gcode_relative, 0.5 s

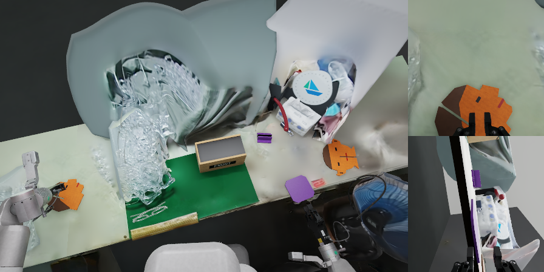R 280 -422 12, 97 25 0, 3 -10 99, 27. L 411 523 86, 48 13 -87, 27 -96 1, 12. Camera 73 -12 1133, 44 -2 -90, -6 -100 -1

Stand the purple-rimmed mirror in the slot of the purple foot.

T1 G91 G1 X4.4 Y-2.3 Z-10.1 A-5.2 B-1.4 C3.5 S26.3
T2 G91 G1 X0.0 Y0.0 Z0.0 A0.0 B0.0 C0.0 S11.1
